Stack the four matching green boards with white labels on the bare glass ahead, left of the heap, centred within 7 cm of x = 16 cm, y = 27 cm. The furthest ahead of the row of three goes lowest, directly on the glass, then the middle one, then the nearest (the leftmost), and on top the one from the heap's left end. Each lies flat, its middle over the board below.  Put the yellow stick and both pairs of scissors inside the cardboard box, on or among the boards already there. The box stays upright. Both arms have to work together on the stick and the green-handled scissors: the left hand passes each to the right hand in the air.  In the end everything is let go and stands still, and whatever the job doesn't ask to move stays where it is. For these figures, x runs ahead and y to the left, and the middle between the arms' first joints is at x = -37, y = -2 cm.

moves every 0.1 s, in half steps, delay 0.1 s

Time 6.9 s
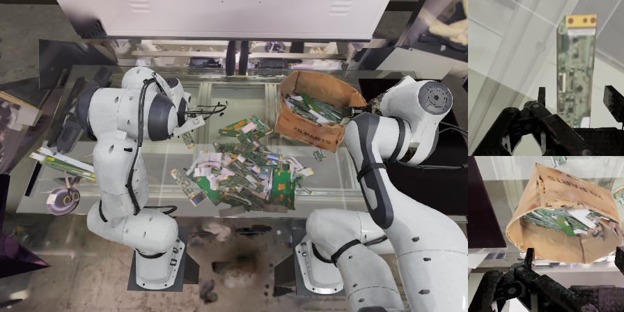C563 R599679384502587549400501503088e577636234 L442775425501600500413501451066e439625345

hold
L500488500
L500476500
L493446490498502501500
L485426481498504501500
L456434447498504501500
L430456420498506501500
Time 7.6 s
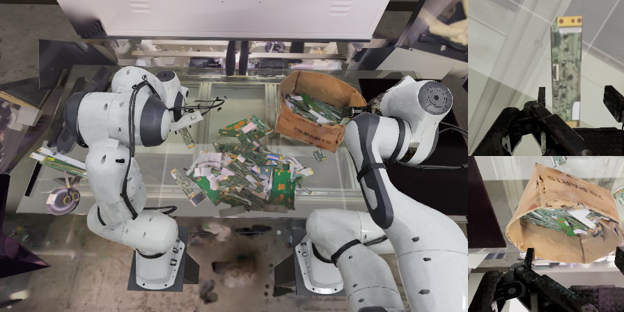C563 R599679384502587549400501503088e577636234 L439762422501600500412501453066e436619336

L412484404500506500500
L416492409502504499500
L418500408500504500500
L418500408501506502500
L416496409
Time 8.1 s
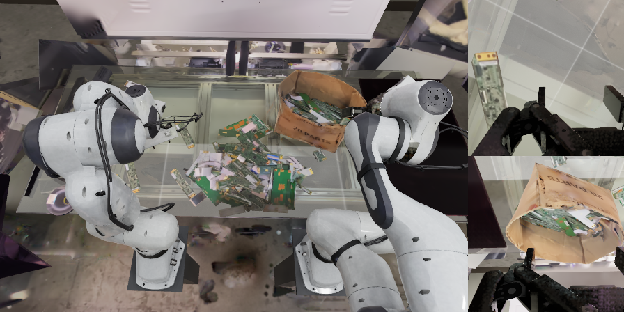C563 R599679384502587549400501503088e577636234 L419761400501600499410501456066e428612320

L417498406500504500500
L418508408498506501500
L420516411500506500500
L434528427
L448532440500504500500
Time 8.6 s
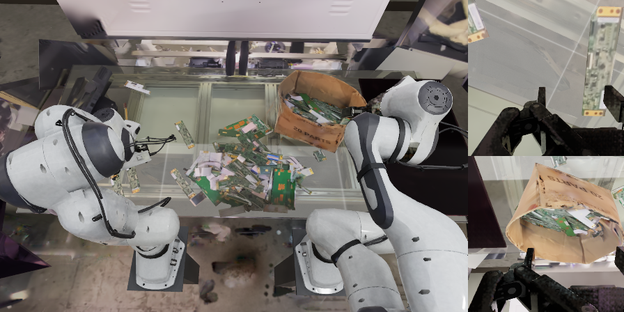C563 R599679384502587549400501503088e577636234 L395764375501600499409501459066e421610308

L471530465
L483524482
L495512494
L501504497
hold
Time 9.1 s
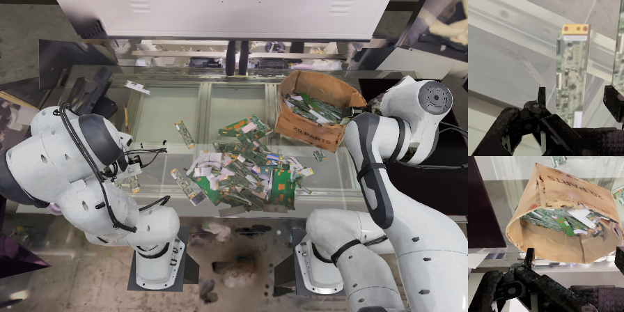C563 R599679384502587549400501503088e577636234 L391768370500600498408500461066e419611311

hold
hold
hold
L499508503502502499500
L498518505503504501500
L495534504
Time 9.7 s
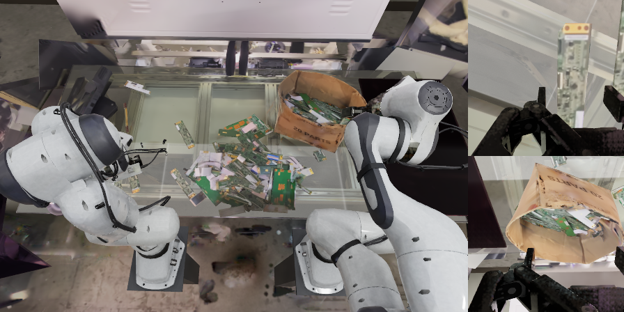C563 R599679384502587549400501503088e577636234 L391769370501600499408500462066e419611313

L495540504501502502500
L496528506
L498514505
L498502501500500500460
L497502499500500500460
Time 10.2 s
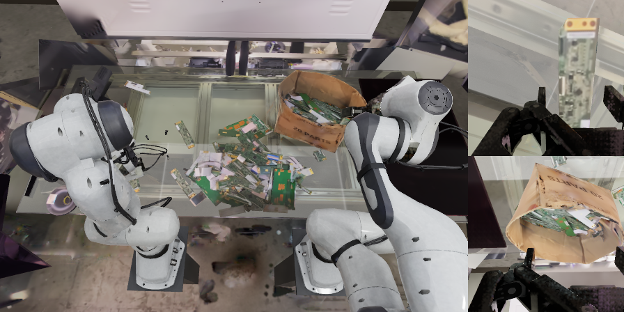C563 R599679384502587549400501503088e577636234 L390775371500600500407500463064e421614324

L500502500500502500460
L500502500500502500460
L497502499500500500460
L498502501500500500463
L500502500500500500463
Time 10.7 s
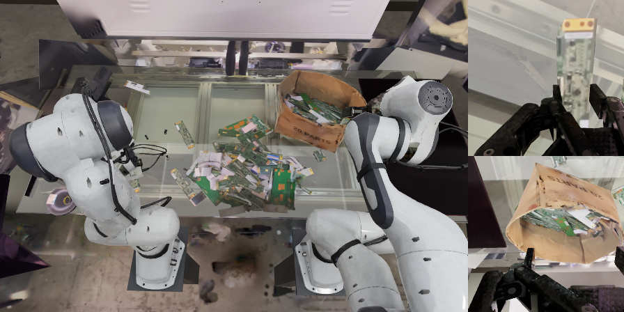C563 R599679384502587549400501503088e577636234 L390775371500600500407500463037e421613323

L500490500500500500463
L500478500
L507448506500498500490
L515426509499496498490
L543428537500494500490
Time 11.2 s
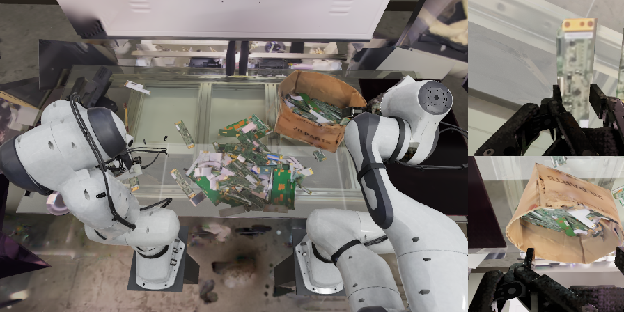C563 R599679384502587549400501503088e577636234 L391767373500600500408500462037e421612316

L567444564500494500490
L590480586498496501490
L589496589497494499490
L584502587500494500490
L584500587500494500490
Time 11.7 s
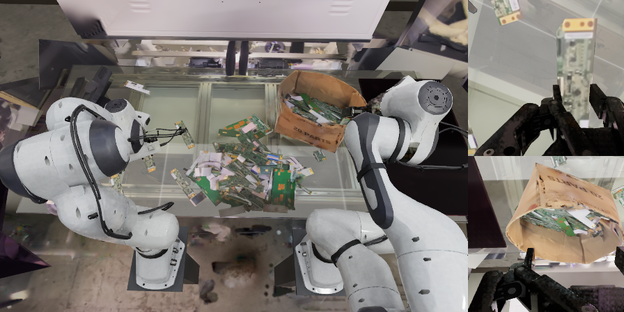C563 R599679384502587549400501503088e577636234 L410760390500600500409500458037e424611312

L586498586
L584498587499494498490
L584500587499494498490
L584502587499494498490
L575524578
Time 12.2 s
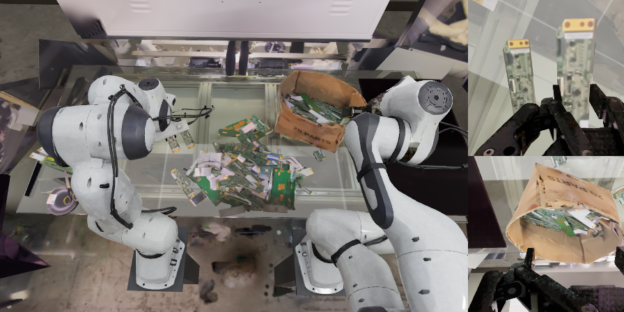C563 R599679384502587549400501503088e577636234 L432760413500600501411501454037e433615328

L564544568500496500490
L535554539
L514548520
L499528503
L499516503
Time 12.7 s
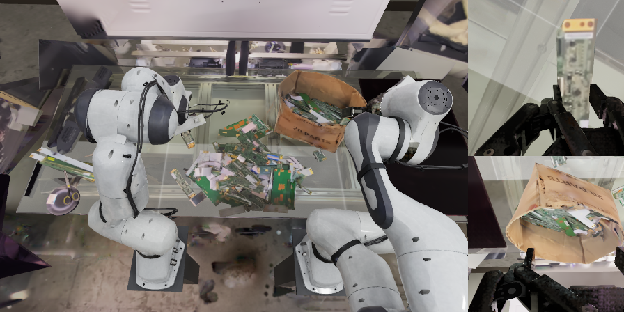C563 R599679384502587549400501503088e577636234 L443772424500600500412500452037e441623343

L502506504
L502502504
L499500503500500500530
L501498502500500500530
L501498502500500500530
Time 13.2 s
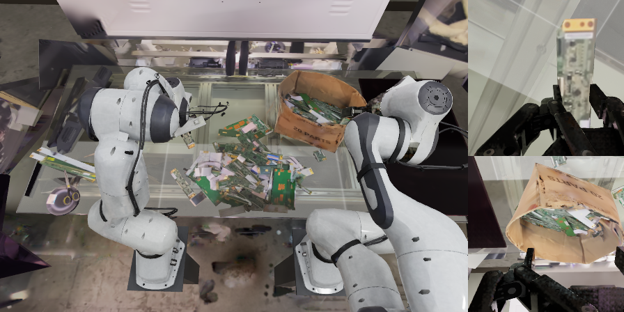C563 R599679384502587549400501503088e577636234 L443774424500600500412500452040e441625345

L501496502500500500522
L499498503500500500513
L500498500
hold
hold
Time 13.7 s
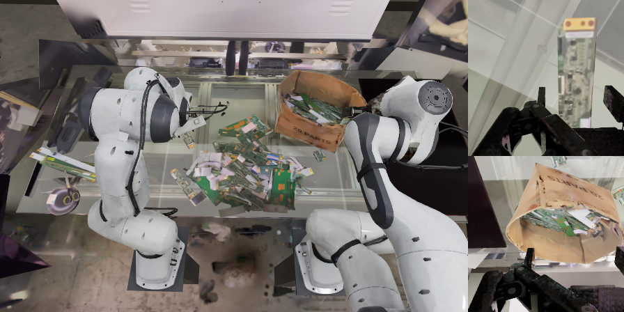C563 R599679384502587549400501503088e577636234 L443774424500600500412500452066e441624344

L500486500
L500474500
L488448488
L476432476500504500500
L443442443
L420464418498504501500
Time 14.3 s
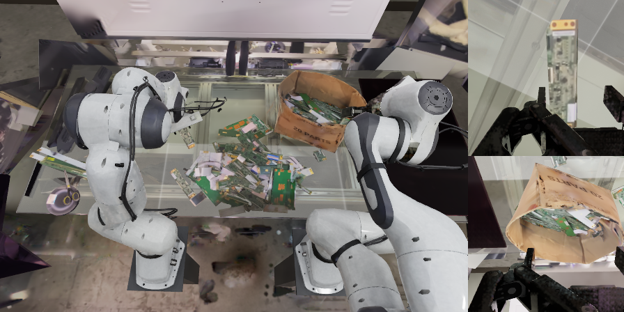C563 R599679384502587549400501503088e577636234 L440763421500600500412500453066e437619336

L406492405500504500500
L411496411502504499500
L414500412500504500500
L409500412500504500500
L410498414500506500500
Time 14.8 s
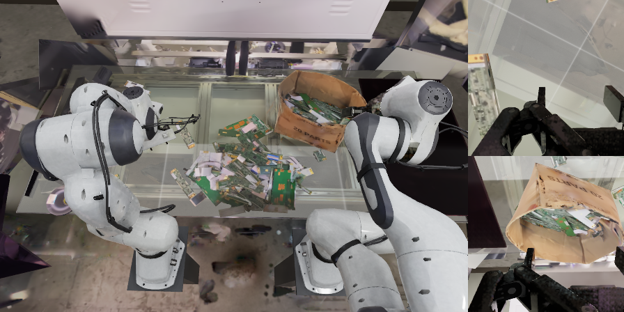C563 R599679384502587549400501503088e577636234 L416761398500600499410500456066e427612319

L411498411
L411500411502504499500
L411500411
L411508411500504500500
L413514415501506502500
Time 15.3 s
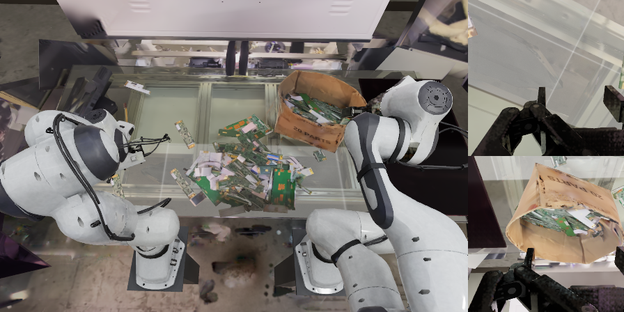C563 R599679384502587549400501503088e577636234 L390761372501600498409501459066e419610304

L426528430
L440536442500504500500
L464534466
L478526486
L493510499
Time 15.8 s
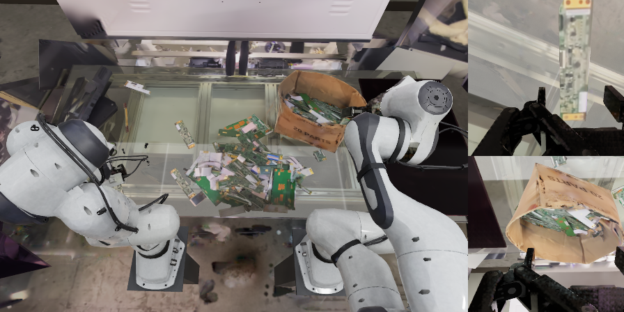C563 R599679384502587549400501503088e577636234 L377768359501600498408500461066e416610305

L497504499
hold
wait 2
L497510503503500501500
L494520507
L494534505503498501500
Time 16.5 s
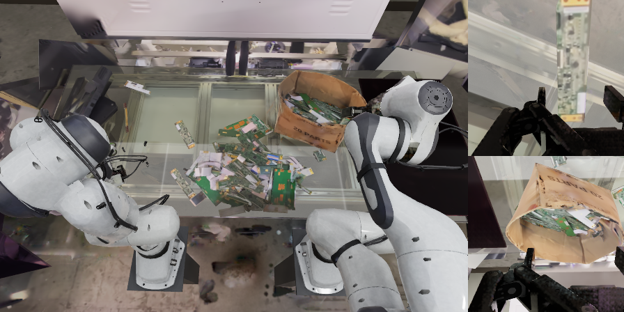C563 R599679384502587549400501503088e577636234 L376769359501600499408500461066e416611309

L496538506
L498526505
L499512503
L496502500503500501460
L497502499502500499460
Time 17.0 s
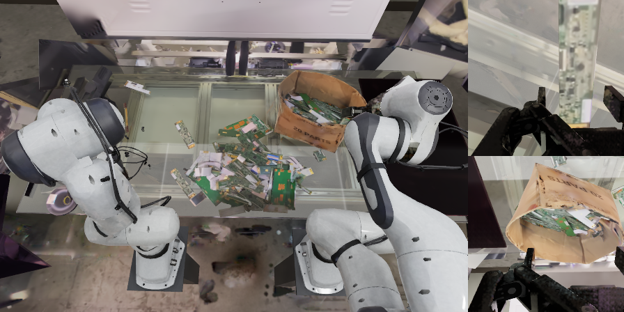C563 R599679384502587549400501503088e577636234 L375776360500600500408500460064e418614323

L501502502500500500460
L500500500498500501460
L497500499498500501460
L500502500500500500463
L500502500500500500464
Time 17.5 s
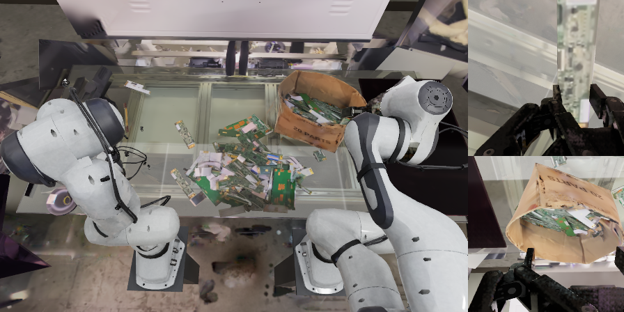C563 R599679384502587549400501503088e577636234 L375776360501600500408501460037e417614323

L500502500500500500464
hold
hold
R490504498500496500500 L499488498
R479510498500494500500 L499476498
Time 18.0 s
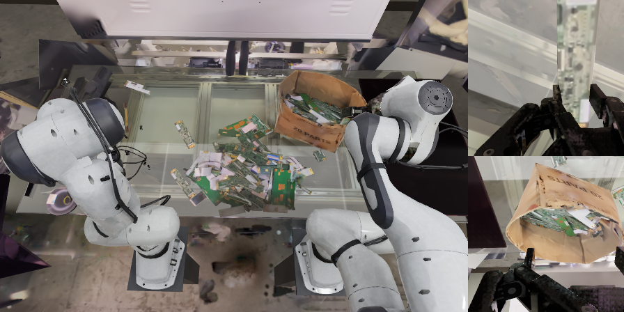C563 R599679384502587549400501502088e577637234 L375775360500600500408500460037e417613321

R454520495497486499500 L510442508
R438528493497480499500 L517418514502496499490
R412538490497472499500 L546420547e500486370
R400546489497468499500 L570430576499494503490e513494423
R391550488497468497500 L591468597
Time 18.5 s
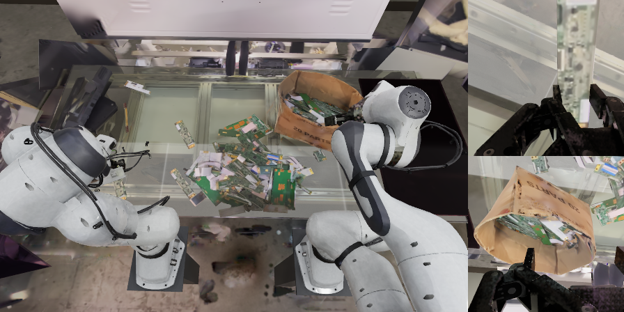C563 R583686382494588546401502483088e584638233 L381761367501600501409501459037e416610301

R395548491497468497500 L591500599498496501490
R395548491497466497500 L586504597502494499490
R394550494496466500500 L586498597
R393550492496466500500 L584498598501496497490
R393548492497466497500 L586500597499494498490
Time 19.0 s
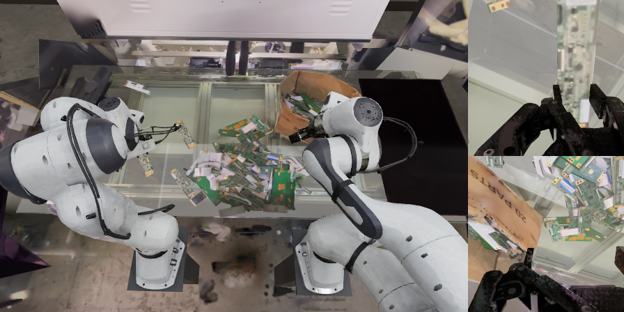C563 R552701379482591538413503450088e597632241 L407759395500600501411501455037e424611315

R393548492497466497500 L587500599
R393550492495466498500 L586496597500496500490
R393550492495466498500 L584498598
R391546493495468498500 L586500597500496500490
R391546493495468498500 L578522588
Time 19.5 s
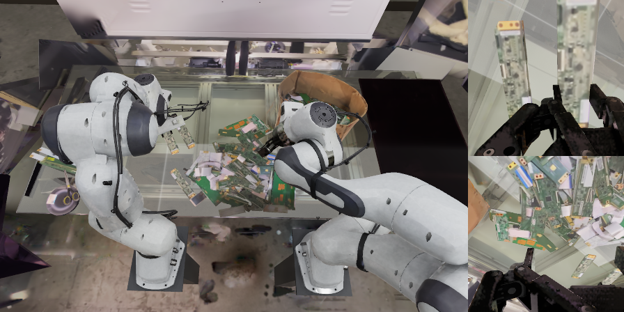C563 R524714375474593527434504425088e599619263 L430760420500600501412500452037e435617332

R393548492495466498500 L567540579499496498490
R394548494496466500500 L538554549
R396548493496466500500 L516552526
R412538494496472500500 L498532505
R426532497496478500500 L498516505
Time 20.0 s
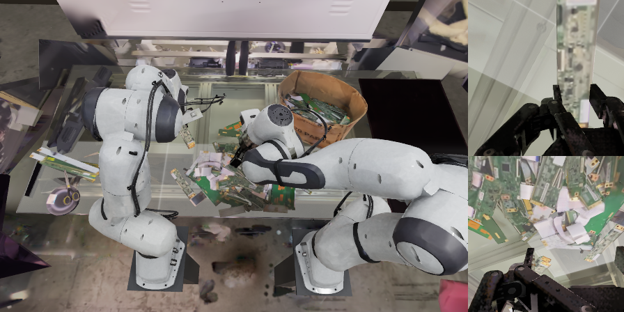C563 R500726373470594516457502410088e589610286 L440771430500600500413500451037e443625346

R453518499497486499500 L502502505
R469514499497492499500 L502502504
R487504500 L499500503502500499530
R495500498 L499498503502500499530
L499498503502500499530
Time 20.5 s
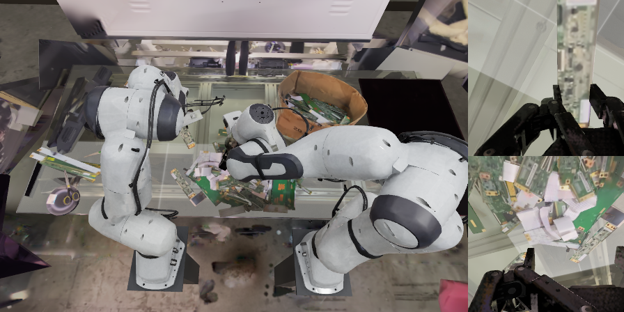C563 R490730372470595511466500406088e580609295 L440773430500600500413500451040e443627347

L501498502500500500522
L501498502500500500513
hold
hold
hold
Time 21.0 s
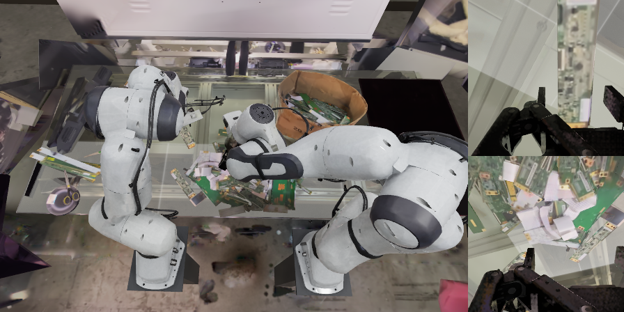C563 R490730372470595511466500406088e579609296 L440773431501600500413501451066e443626346

hold
R492506497500502500500 L500486500
R486512493499504498500 L498474501500502500500
R463530482497512493500 L479448503500506500500
R446542478495518489500 L460432505500510500500
R427558470493526485500 L416448514500512500500
R419566467492530486500 L387472523498514501500
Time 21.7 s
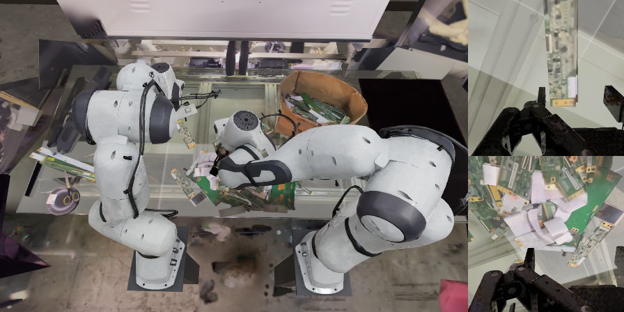C563 R482736367476597510456498410088e572610300 L434762433501600501411501455066e439623343

R415572464491530484500 L371500530498514501495
R415574464490530483500 L381502533500512500495
R421576468490530483500 L383502532500512500494
R422580465491532484500 L380502531500512500500
R441574476492526486500 L379508533500512500500
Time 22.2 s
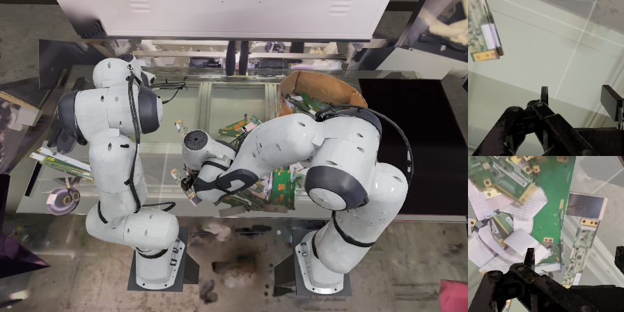C563 R462756357492600504432498426088e551618316 L401760440500600500406500466060e430626348

R453566484494520487500 L382514534499512498500
R473542495497514493500 L399526529499510498500
R484528494498508496500 L418530527499510498500
R495512498 L453528517500508500500
R498506501 L475522512
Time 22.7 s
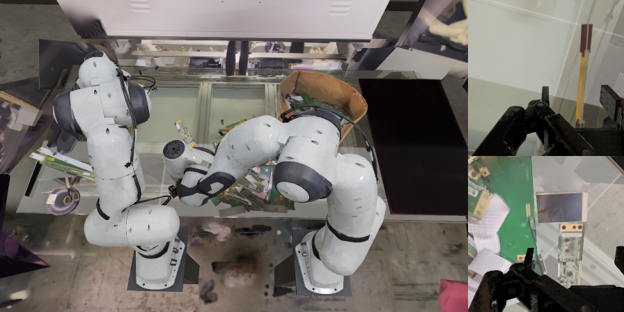C563 R454768353500600500422500437088e538627322 L372766446500600500403500476059e420635357

L494510505
L497502503
hold
hold
hold
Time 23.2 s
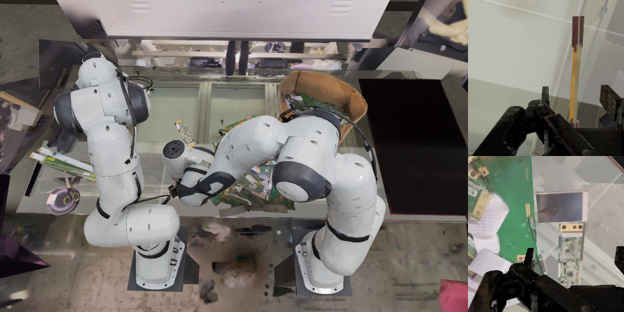C563 R454768353500600500422500437088e538628322 L371767447500600500403500476059e418637359

hold
hold
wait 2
R497512499501502497482
R497524499501502497482
R497538497501500497481
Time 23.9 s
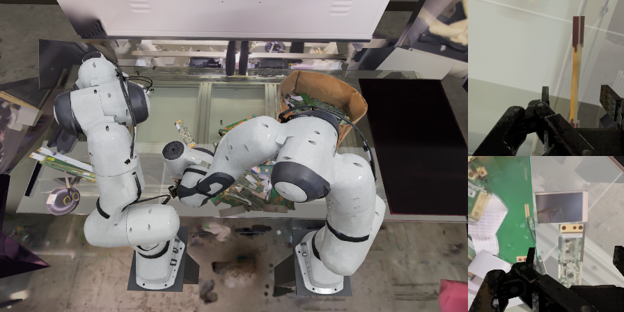C563 R453771353501600500422501438075e537629323 L372767447500600500403500476059e418637359

R498540501500500500491
R499526503
R498512501
R498500501500500500460
R500500500500500500460
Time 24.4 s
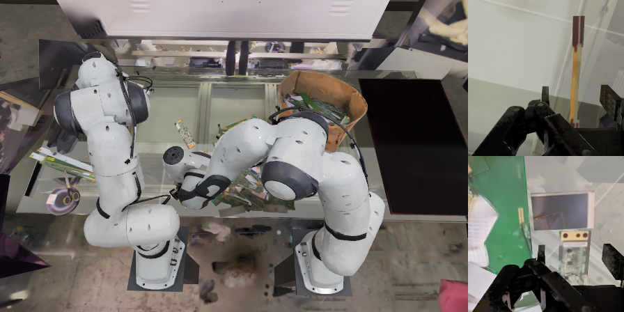C563 R453777353501600500422501438064e533632325 L372767447500600500403500476059e418637359

R502500499500500500460
R502500499500500500460
R504502500499500498460
R507504501499500498466
R506504499499500498467
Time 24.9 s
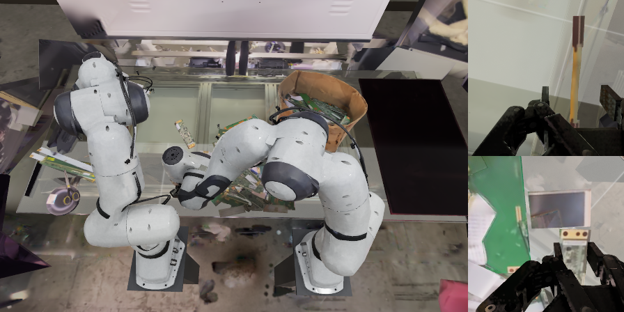C563 R452776353501600501422501438033e533632324 L372767447500600500403500476059e418637359

R504504500500500500467
R504504500
R504504500
R504504500
R504504500
R504504500
R504504500
R504504500
R504504500
R504492500 L495512504
R504480500 L490522507
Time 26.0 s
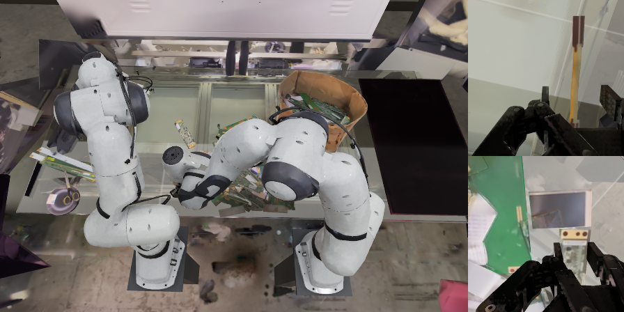C563 R453776353501600501422501438033e534631324 L371768447500600500403500476059e418638360

R503442503500502500490 L489536509
R498410505500504500490 L493540508
R499402540498506501490 L497526503
R495416575498508501490 L498512501
R492456612498506501490 L500498500500500500460
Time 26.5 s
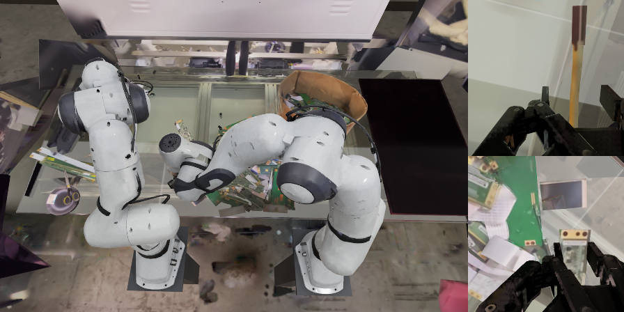C563 R453760360501600501419501441033e540626322 L369776449500600500403500476059e417643363

R488482618498504501490 L502498499500500500460
R483502622498506501490 L502500499500500500460
R485500626 L502500499500500500460
R483494622498504501490 L502500499500500500463
R484498619498506501490 L500500500500500500473
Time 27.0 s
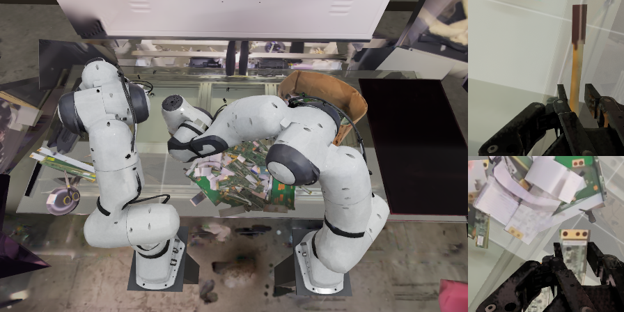C563 R451757396501600501416501446033e537636335 L370776449500600500403500476017e417643363

R486532603498504501490 L501500497500500500483
R485558584498504501490 L501500497500500500489
R486566542 L501500497500500500489
R488550517 L500500500500500500489
R493522499
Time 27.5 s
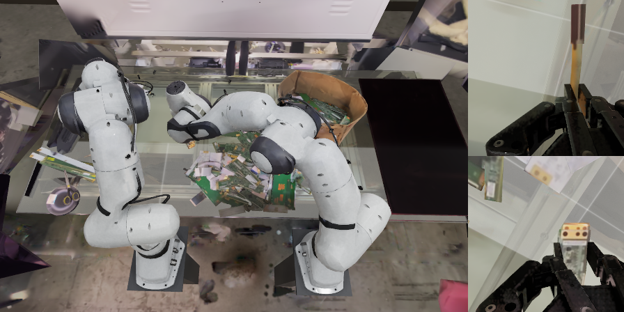C563 R450770413501600500414501449033e532650345 L370776449500600500403500476011e417643363

R494510501
R495502502
R494500501
R494498501501500502533
R496496500501500502533
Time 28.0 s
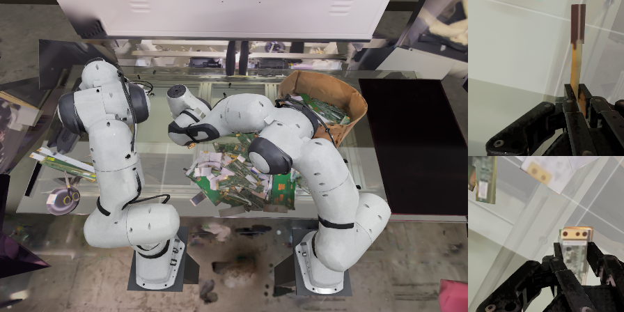C563 R450773413501600500414501449033e531652346 L370776449500600500403500476012e417643363

R496496500501500502533
R495494498501500502525
R495494498501500502516
R497494497500500500507
R499494498
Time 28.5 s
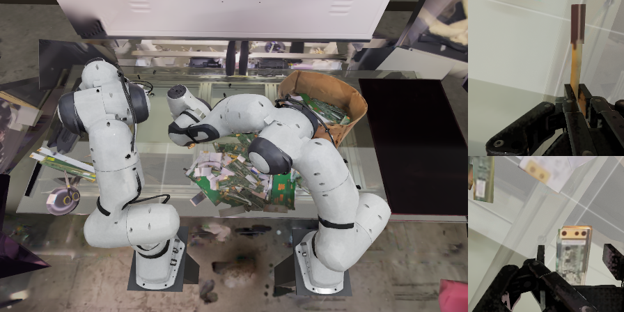C563 R449773413500600501414500449067e531652346 L370776449500600500403500476012e417643363

R500496500
hold
hold
hold
R498490501 L500488500
R498480501 L499476498
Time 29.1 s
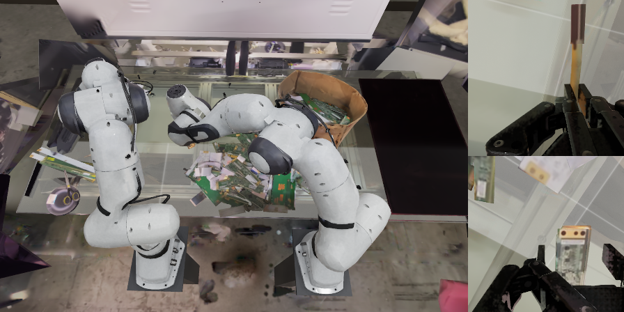C563 R449773413500600501414500449066e532651346 L370775449500600500403500476012e416642363

R499458498497502508500 L503444497500500491490
R502444495496504515500 L507420492500502485490
R510432493491506528500 L528398485504504470490
R515430489491508537500 L549394478505506458490
R520428486489510543500 L573404467505506454490
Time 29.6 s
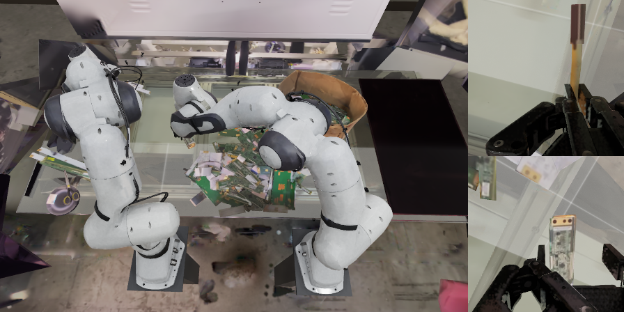C563 R450757413482598496413482454066e541641344 L375754447521598502404521479012e414633354

R525428482489512543500 L581412461504506456490
R526426479489510543495 L594424459505506458490
R528428480490510540495 L595428457506506460490
R530428480490510540494 L596434454504504461490
R528426480491510542500 L600434454504504461490
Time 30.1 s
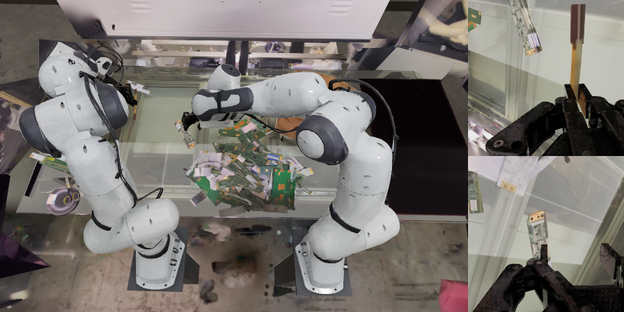C563 R456738409447584490422447467060e560627340 L399733436557582504419556485012e412623341

R532426479491512542500 L600434454504504461490
R532426479491512542500 L596434454504504461490
R529424478491510542500 L596434454506504460490
R531424481491510542500 L598434455507504462490
R533426481491510542493 L597436453505504463490
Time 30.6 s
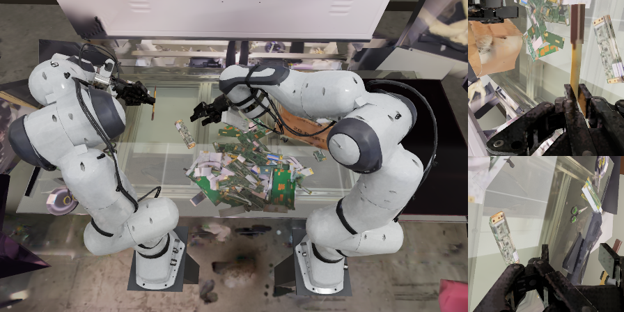C563 R464720406421560491442421480059e572618331 L423717427581559503442581491012e415618332

R533426481491512542493 L597434453504506461490
R533426481490512540494 L596434454504506461490
R533426481490512540500 L594434455504504461490
R531428481492512539500 L596434454505502463490
R534430482492512539500 L597436453503504463490
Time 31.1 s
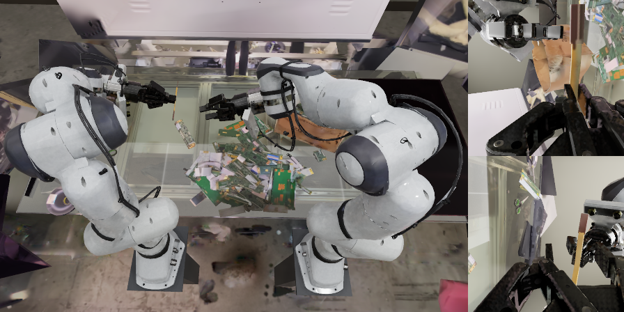C563 R472698401403522496478403495051e574612316 L451697414598522500478598498012e419614323

R528442485493510532500 L585446461503504468490
R525450488495508527500 L571454468503502472490
R515468493495506518495 L543470478501500482490
R511480495497504512495 L527480483501502488490
R505494498 L510492493
